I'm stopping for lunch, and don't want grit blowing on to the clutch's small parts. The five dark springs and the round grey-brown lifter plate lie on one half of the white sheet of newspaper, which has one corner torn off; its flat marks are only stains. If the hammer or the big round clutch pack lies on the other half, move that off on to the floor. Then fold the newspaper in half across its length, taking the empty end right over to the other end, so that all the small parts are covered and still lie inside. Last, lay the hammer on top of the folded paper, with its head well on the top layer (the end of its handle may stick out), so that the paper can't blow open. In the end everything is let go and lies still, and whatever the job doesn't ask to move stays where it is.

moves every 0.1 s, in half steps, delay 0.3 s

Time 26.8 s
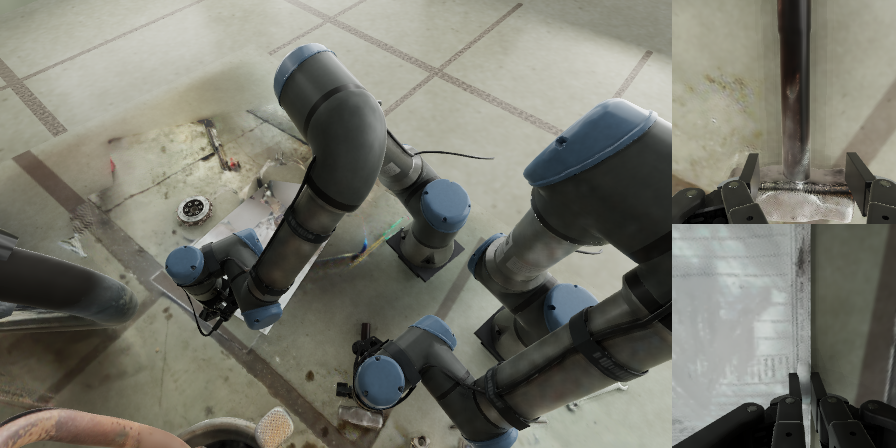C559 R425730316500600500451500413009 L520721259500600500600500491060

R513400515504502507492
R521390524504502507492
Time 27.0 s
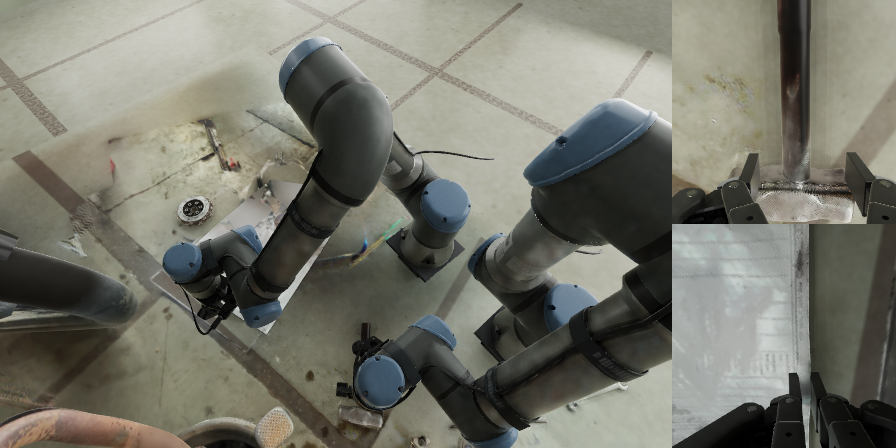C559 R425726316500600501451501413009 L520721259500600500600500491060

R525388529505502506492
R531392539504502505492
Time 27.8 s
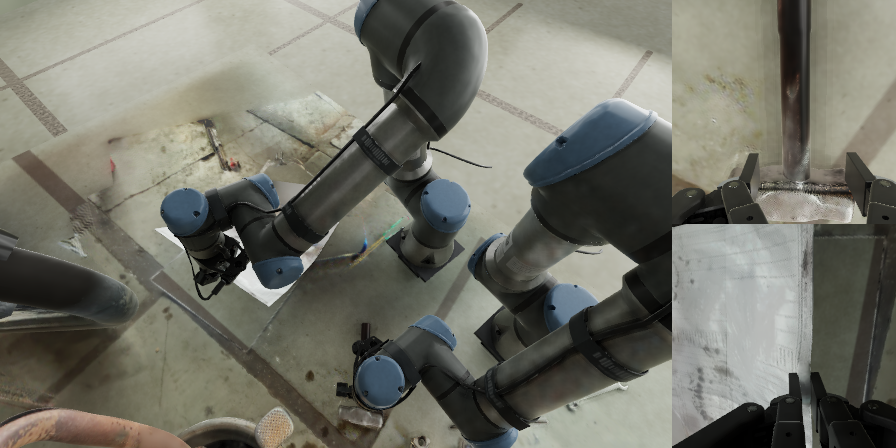C559 R434689327492600505448500415009 L520721259500600500600500491060

R561434582503506503492
R565446586503506503492
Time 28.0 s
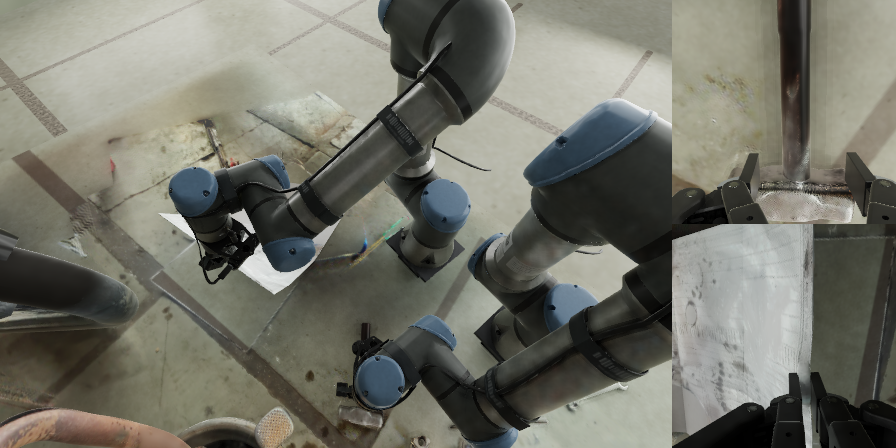C559 R439681333491599506446500416009 L520721259500600500600500491060

R567452588503506503492
R572464591501508502492
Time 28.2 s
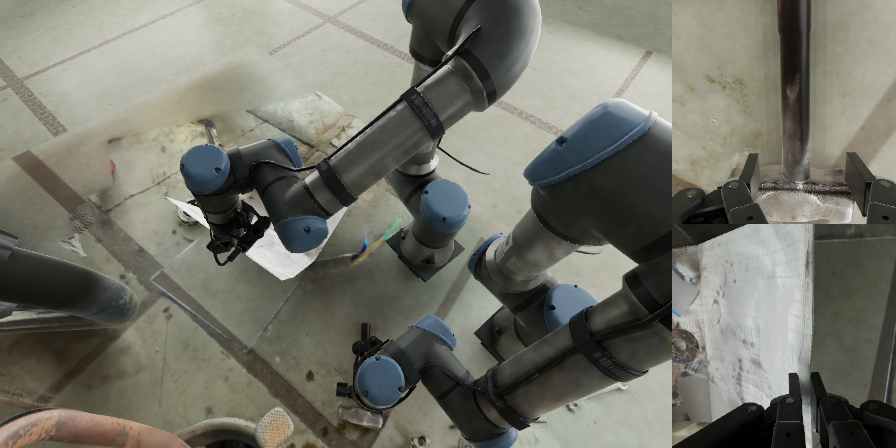C559 R444674340490599507445500417009 L520721259500600500600500491060

R570470592501508502492
R573482595500508500492
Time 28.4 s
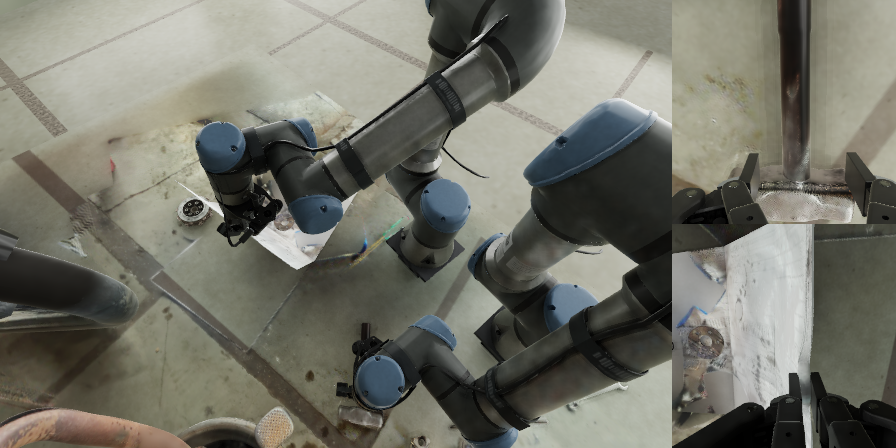C559 R450669348489599508443501418009 L520721259500600500600500491060

R573490595500508500492
R576502596500508500492
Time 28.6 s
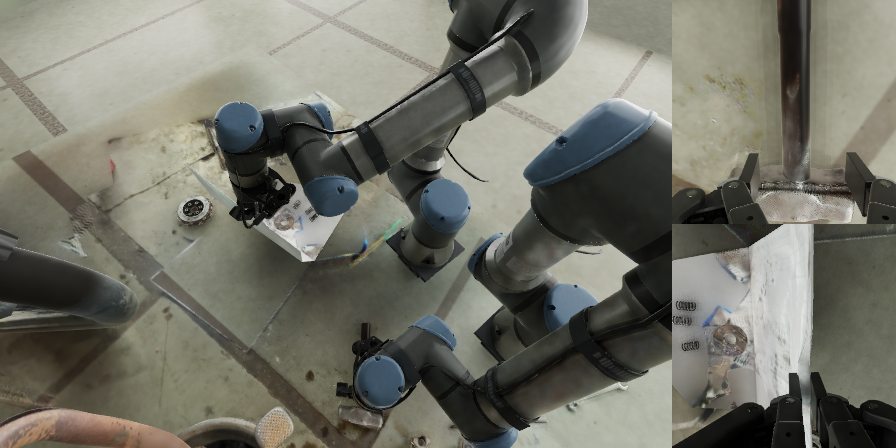C559 R457666356489599509441501419009 L520721259500600500600500491060

R575510594500508500492
R575522594500506500492
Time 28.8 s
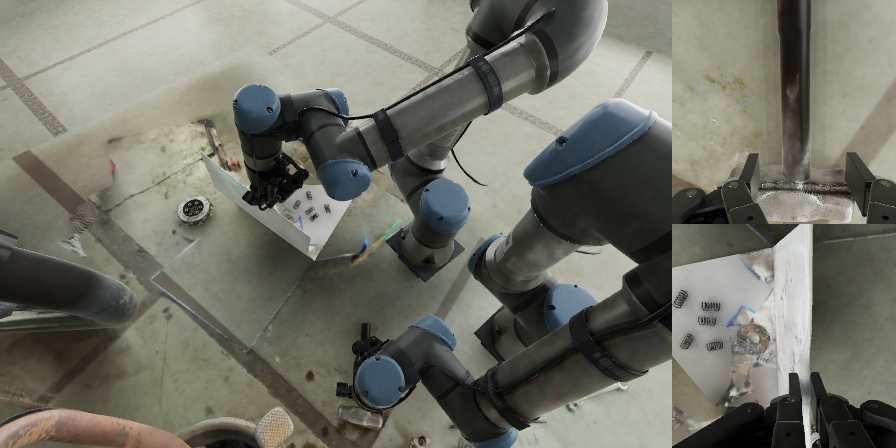C559 R463664365489599509439501421009 L520721259500600500600500491060

R572528594499508498492
R571540590499508498492
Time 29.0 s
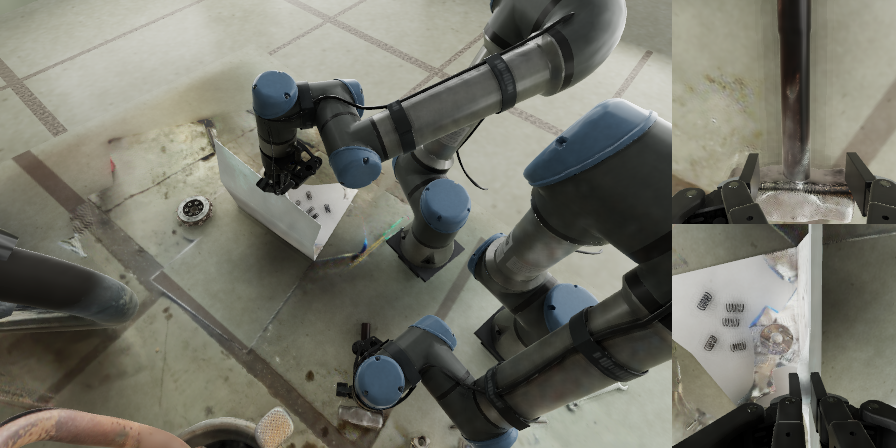C559 R470665373489599509437500422009 L520721259500600500600500491060

R568546586497508497492
R564560582497506497492
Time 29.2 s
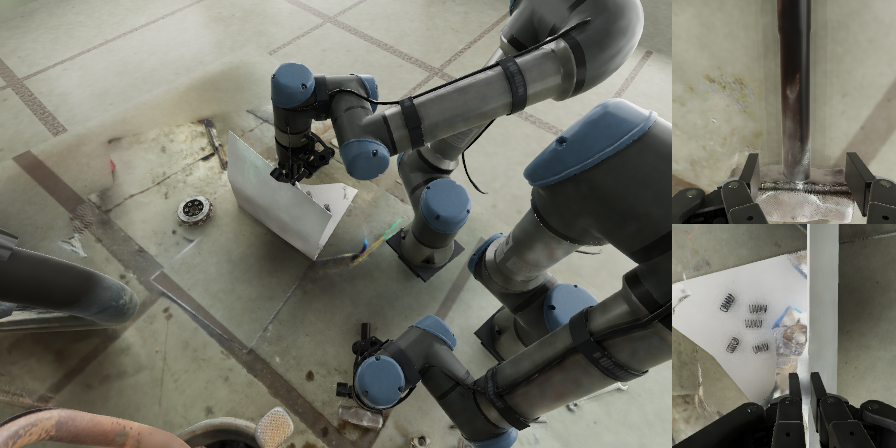C559 R477667382489599510435501424009 L520721259500600500600500491060

R561564582497506497492
R558576574497506497492
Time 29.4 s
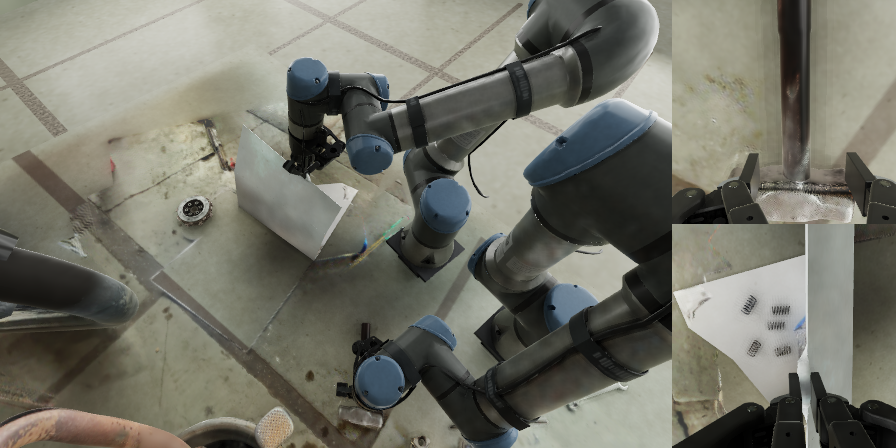C559 R483670390490599509433501425009 L520721259500600500600500491060

R555580571496506495492
R550592562495504497492
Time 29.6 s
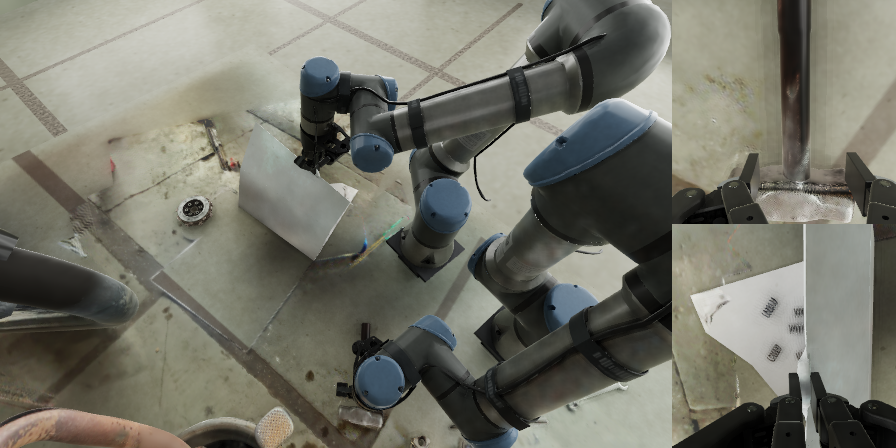C559 R489675397491599509432501427009 L520721259500600500600500491060

R548596559495504497492
R541602552496504495492
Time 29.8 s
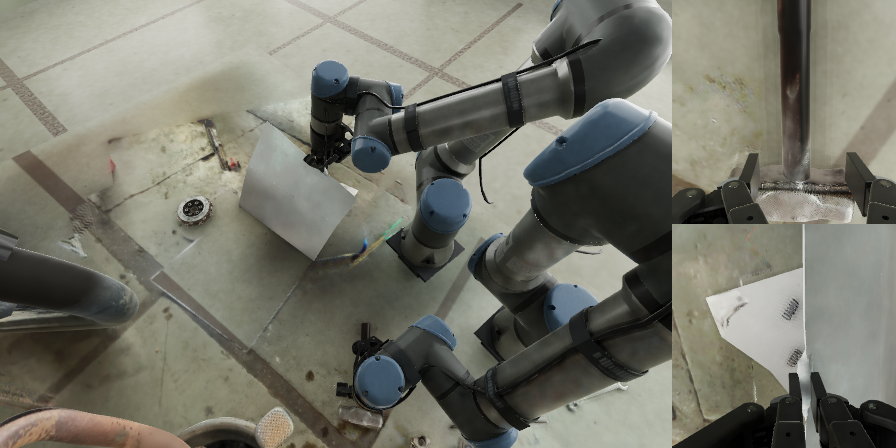C559 R494682404492599508431501428009 L520721259500600500600500491060

R537606547495504494492
R530606538495504494492
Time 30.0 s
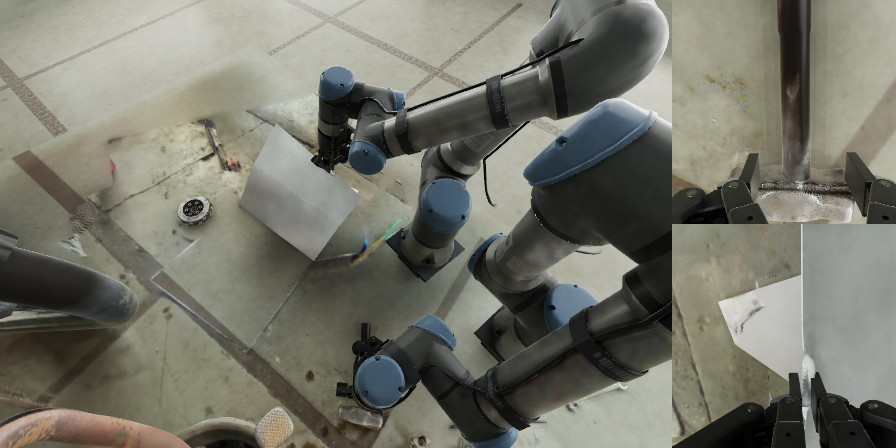C559 R498690410493600507430500429009 L520721259500600500600500491060

R526602531493502495492
R517586520496502495492
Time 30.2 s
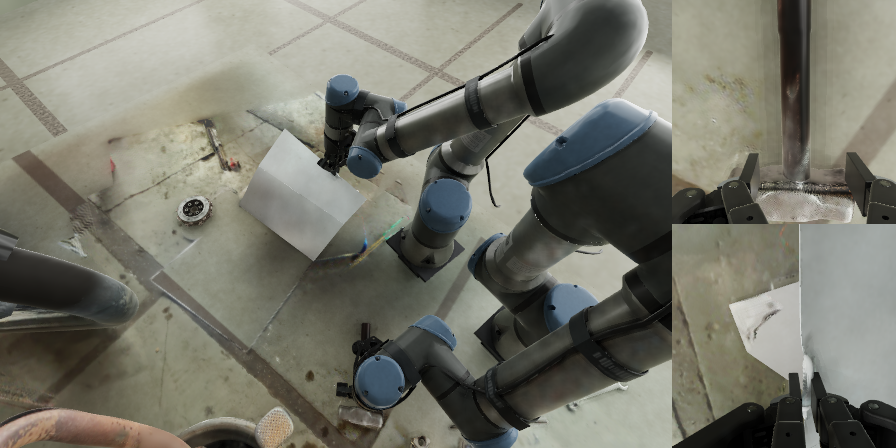C559 R502699415495600505429500430009 L520721259500600500600500491060

R514576514
R508554506497500497492
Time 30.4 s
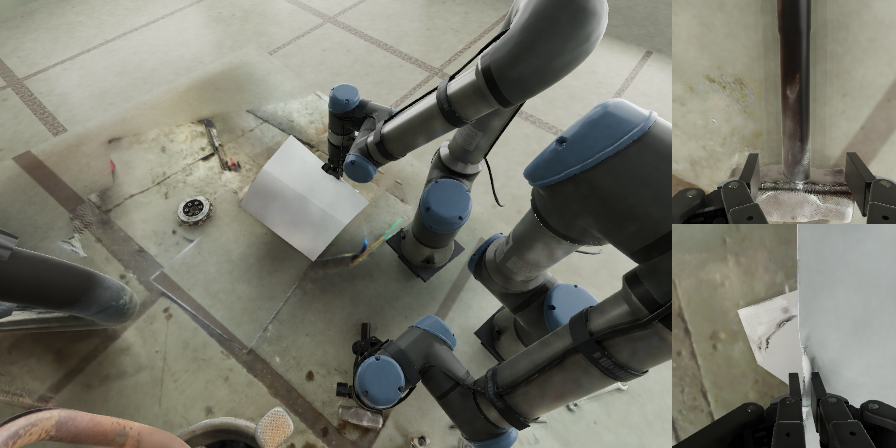C559 R505709418497600504428500431009 L520721259500600500600500491060

R507540505
R503518503
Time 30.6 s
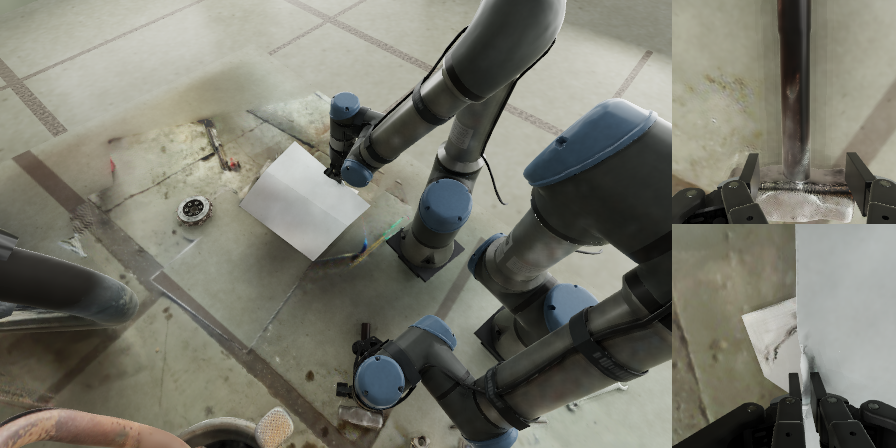C559 R506717420498600503428500431009 L520721259500600500600500491060

R500508503
hold
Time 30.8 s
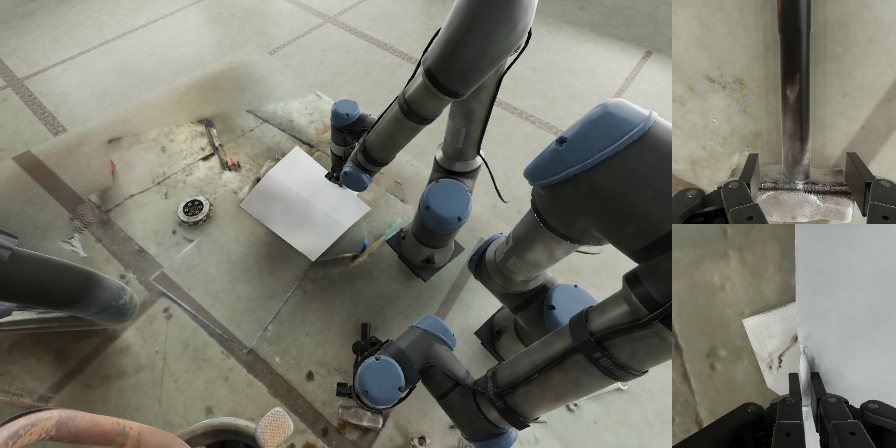C559 R507721420499600502428500431009 L520721259500600500600500491060

hold
hold
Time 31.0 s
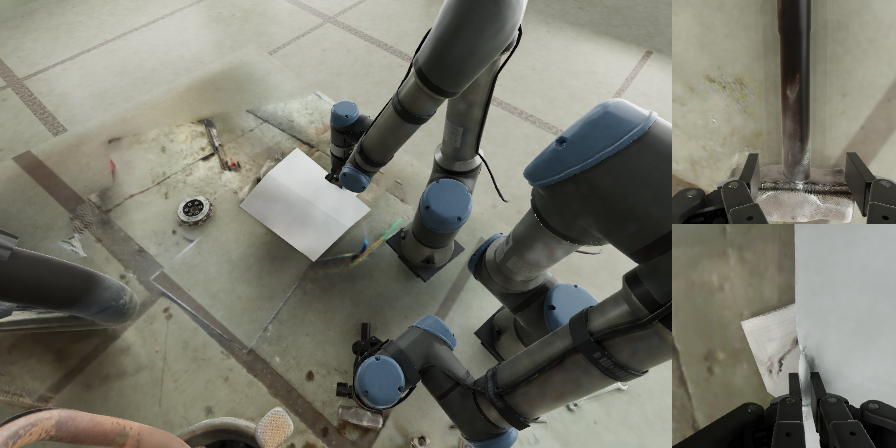C559 R507723421499600502428500431009 L520721259500600500600500491060

R500500500500500500521
R500500500500500500521
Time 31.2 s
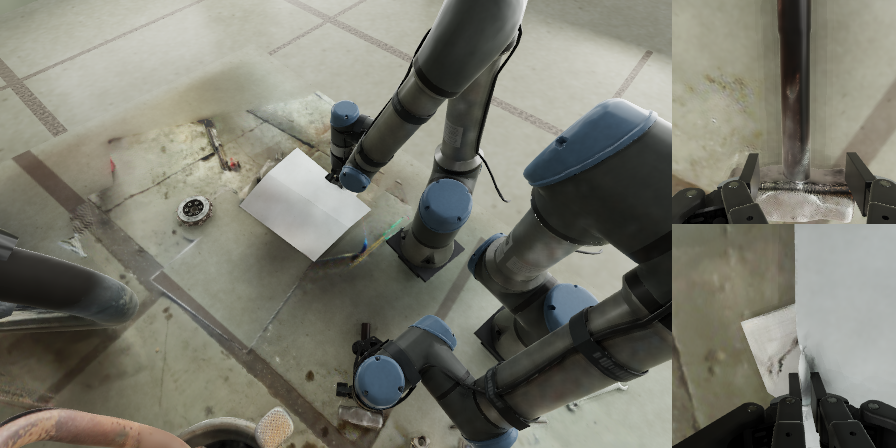C559 R507723421499600501428500431009 L520721259500600500600500491060

R500476500500500500521
R498452501500500500513
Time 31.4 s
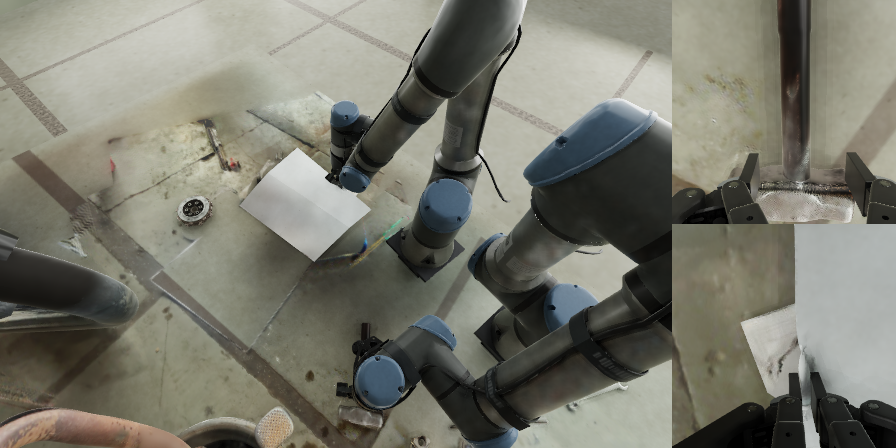C559 R507723421499600501428500431009 L520721259500600500600500491060

R487422532500504500500
R478412561500508500500
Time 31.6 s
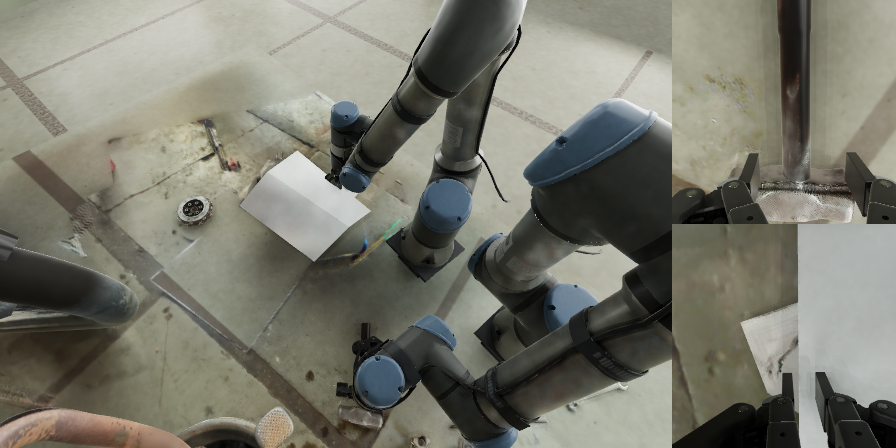C559 R507723420499600501428500431023 L520721259500600500600500491060

R466424605500514500500
R460446626500516500500
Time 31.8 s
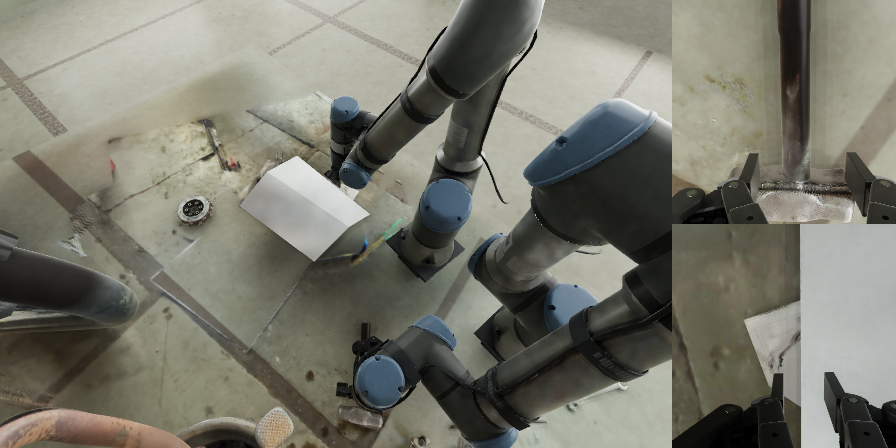C559 R507718421499600501428500431030 L520721259500600500600500491060

R454472647499520498500
R453480645499520498500
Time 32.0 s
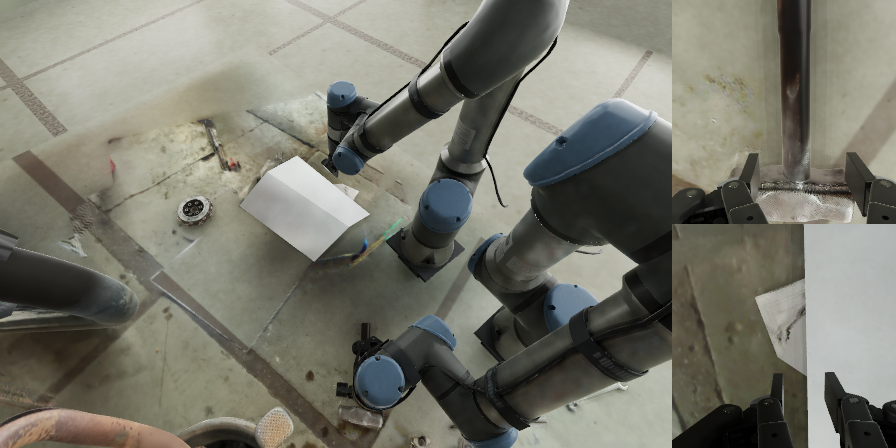C559 R504710428499600501426500433030 L520721259500600500600500491060

R454488647497522500500 L494514500
R453490645497520500500 L492530499500504500500
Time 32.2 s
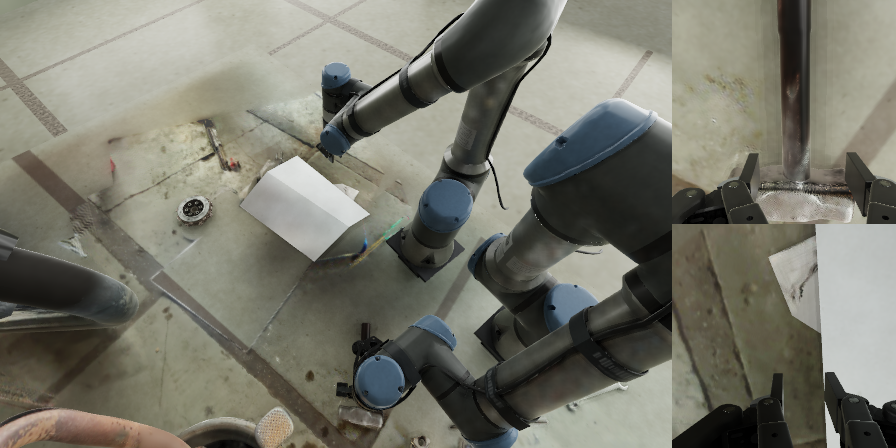C559 R501706440499600501422500437030 L520721259500600500600500491060

R456498640499518498500 L492544499
R457502631499514498500 L494546500
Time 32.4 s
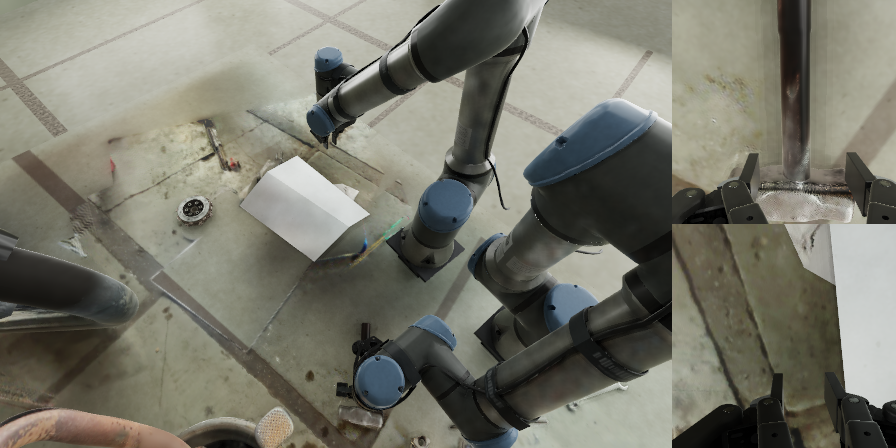C559 R496704453500600501418500443030 L520721259500600500600500491060

R470508601500510500500 L497544500
R477510575500508500500 L500544503
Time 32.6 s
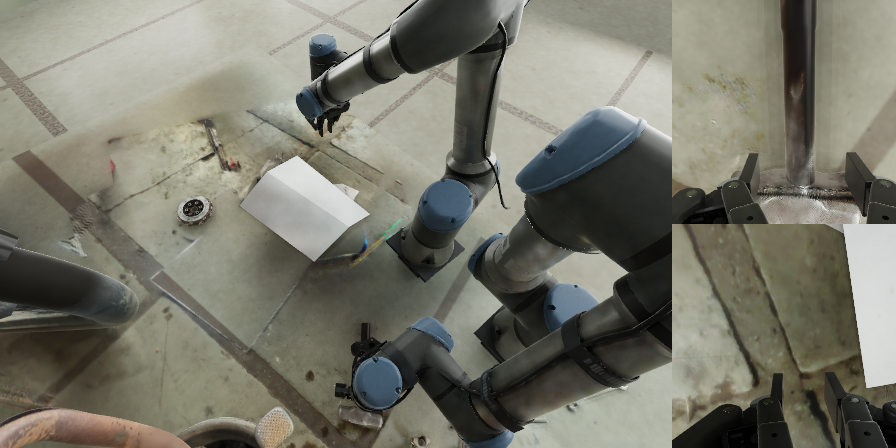C559 R492703466500600500415500448030 L519724259500600500600500490060

R490508532 L501528504
R496504514 L501514504
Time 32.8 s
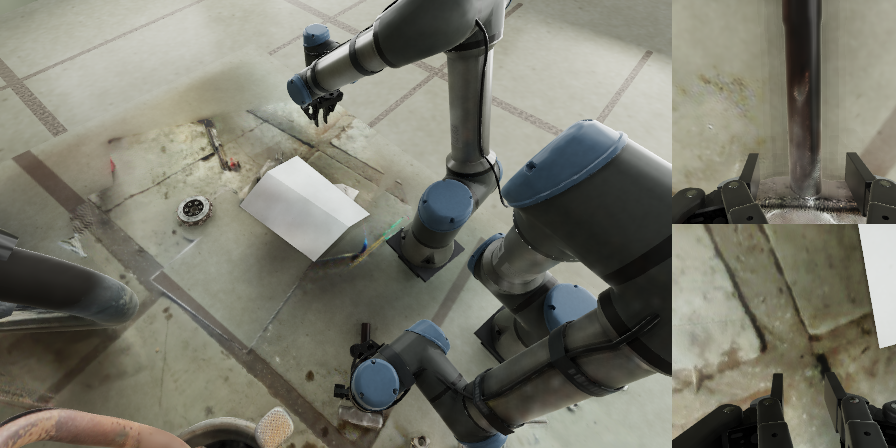C559 R488703478500600500412500452030 L519728259500600500599500490060

hold
hold
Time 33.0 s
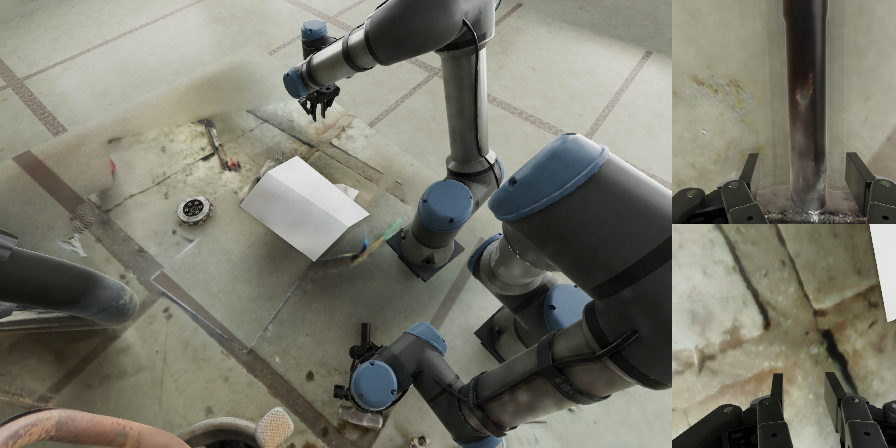C559 R486704484500600500411500454030 L519731259500600500599500490060

L503498500502500499460
L504494499500500500460
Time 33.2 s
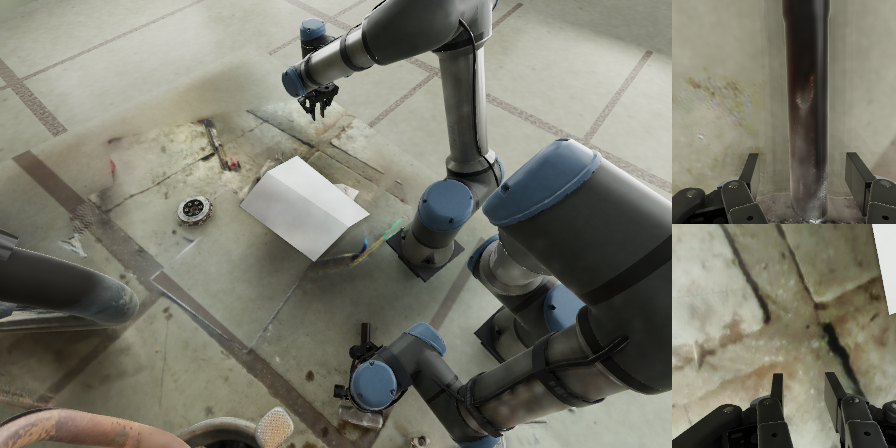C559 R486704485500600500411500454030 L519732259500600500599500490060

L504492499500500500460
L500494497498500501460
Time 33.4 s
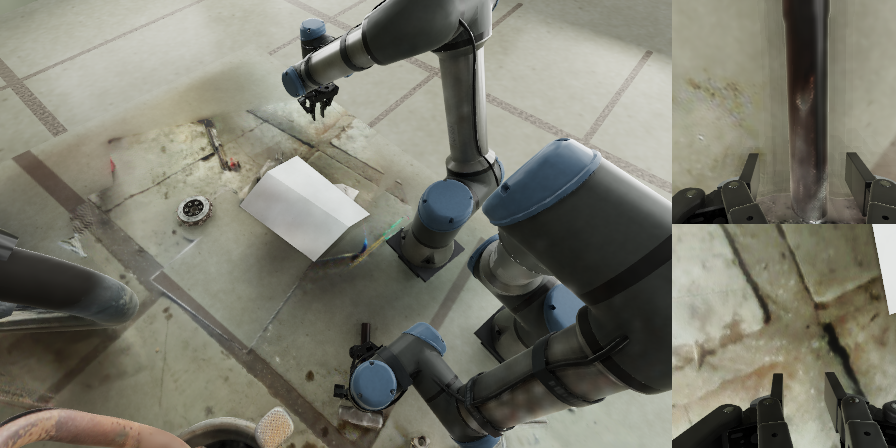C559 R486704485500600500411500454030 L519732259500600500599500489060

L499496498500500500471
L497498497500500500475
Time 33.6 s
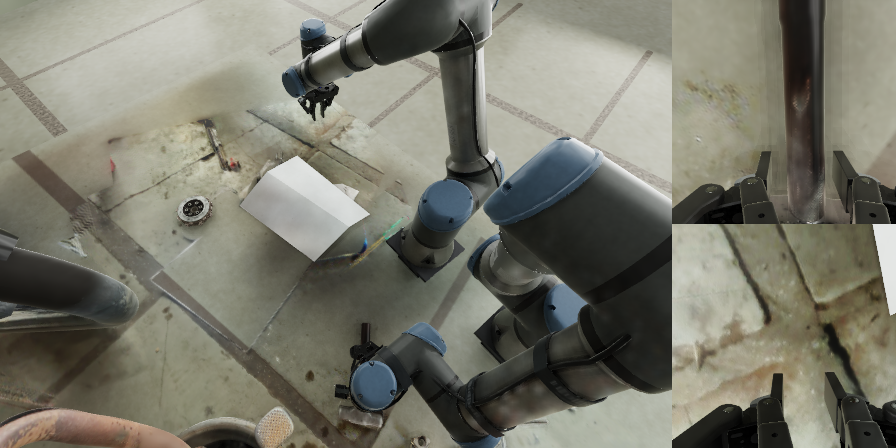C559 R486704485500600500411500454030 L519732259501600500599499489036

L499498498500500500475
L497498497500500500475
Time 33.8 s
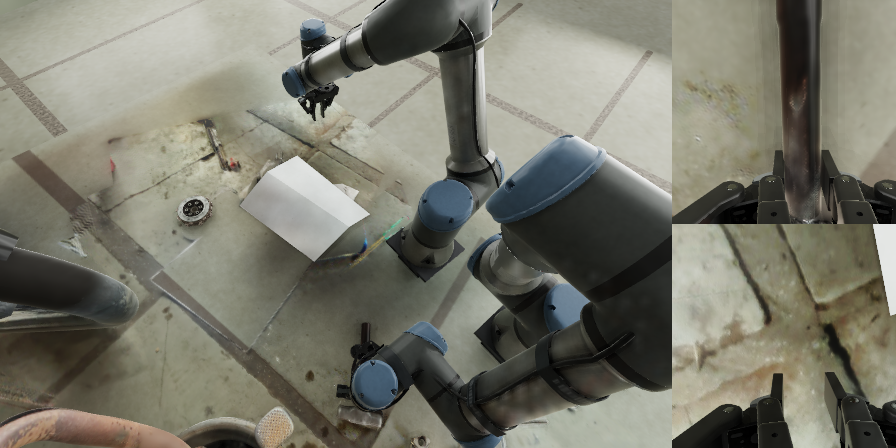C559 R486705485500600500411500454030 L520732259501600500599499489025

hold
hold
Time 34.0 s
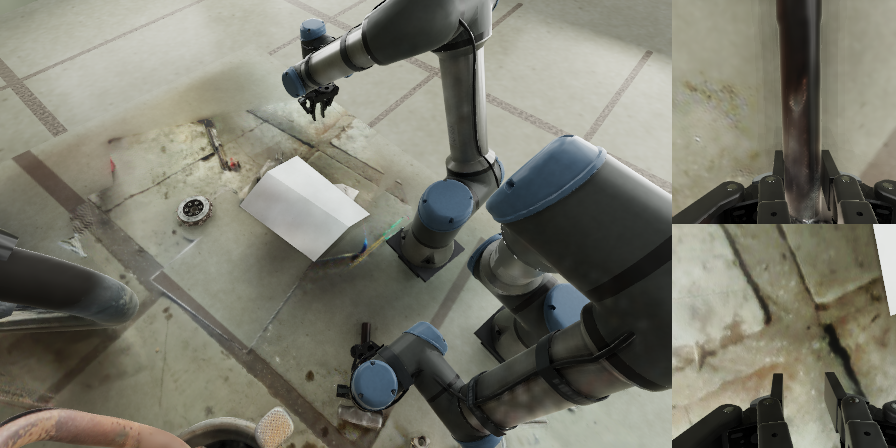C559 R486705485500600500411500454030 L520732259501600500599499489025

hold
hold
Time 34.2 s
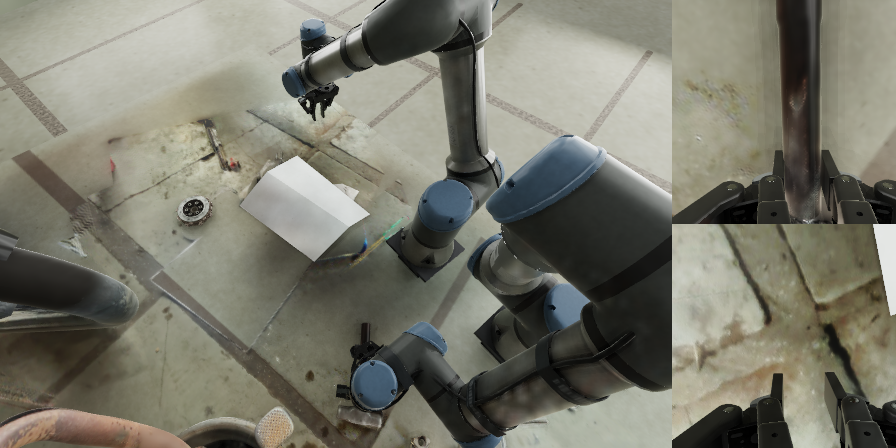C559 R486705485500600500411500454030 L520732259501600500599499489025

L500480500
L500460500
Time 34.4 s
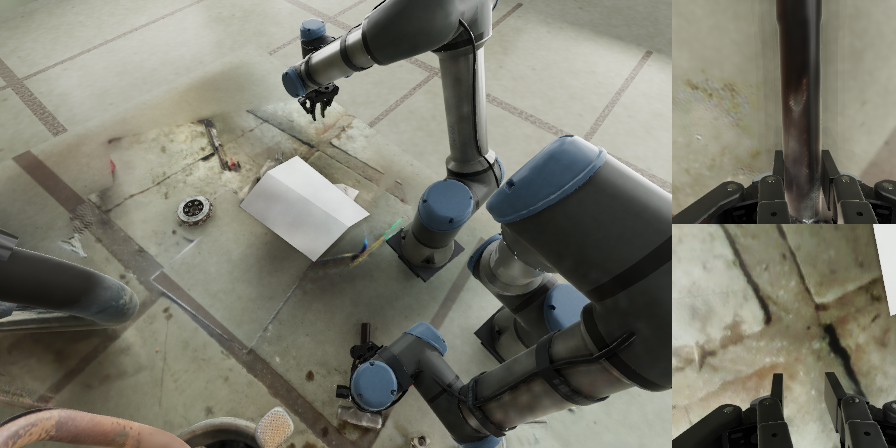C559 R486705484500600500411500454030 L519731259501600500599499489025

L494430515498498501490
L492416531498494501490
L479422581500488500490
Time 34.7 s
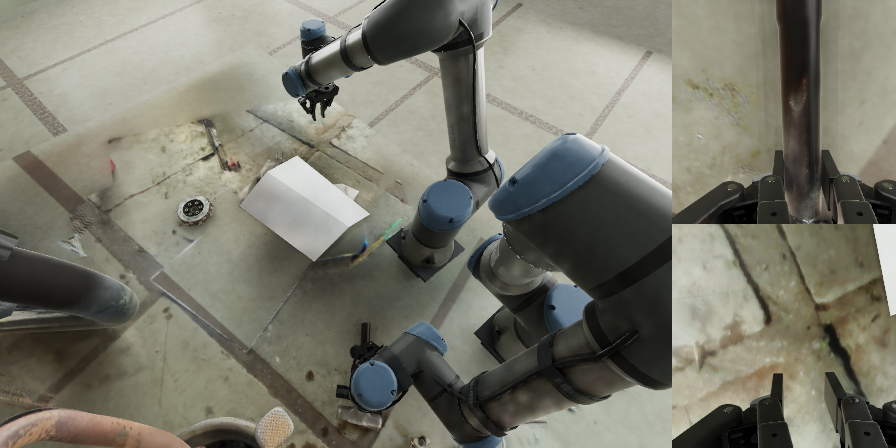C559 R486705484500600500411500454030 L520730259501600500599499489025

L469440615500482500490
L462464647501476502490
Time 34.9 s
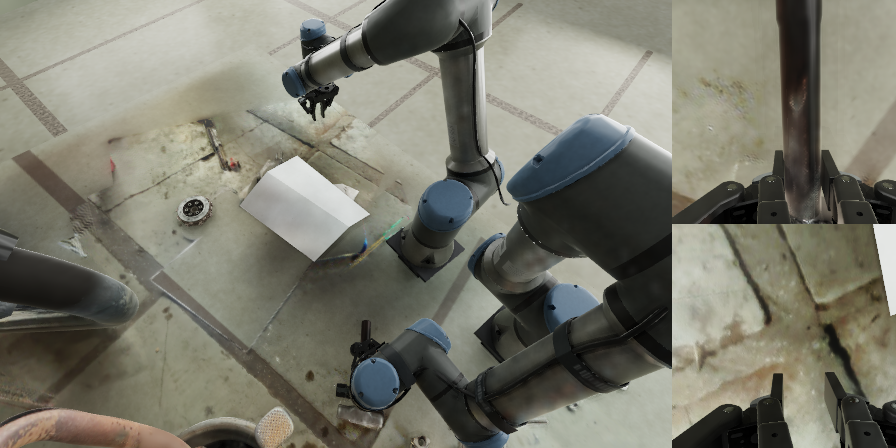C559 R486705484500600500411500454030 L519723260501600500600499490025

L461470649501474502490
L462480650500472500490
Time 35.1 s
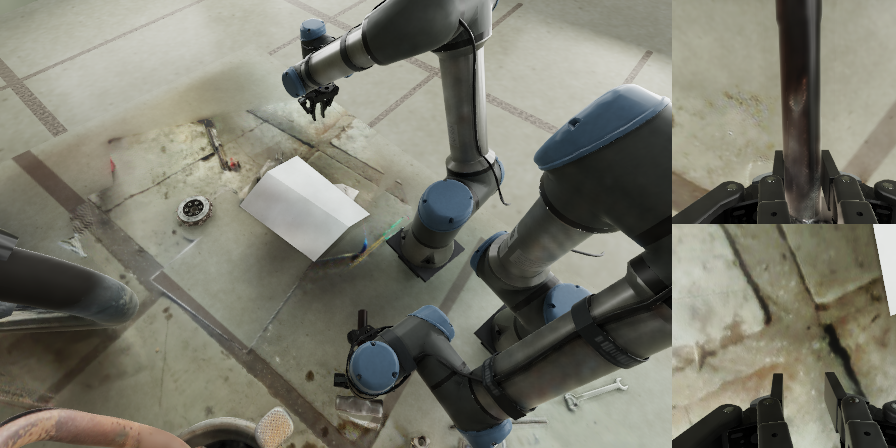C559 R486705484500600500411500454030 L517716267501600500600499494025

L459482650500470500490
L462488650500468500490
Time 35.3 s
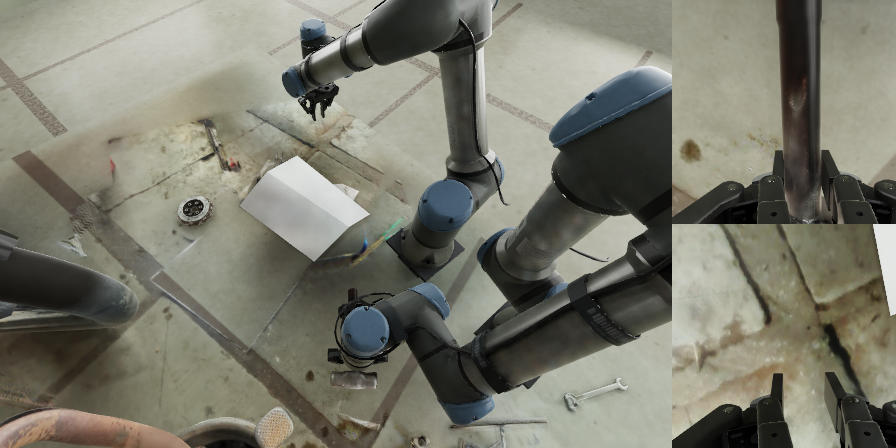C559 R486705484500600500411500454030 L514713281500600500600500502025

L461490651500466500490
L462494653500466500490
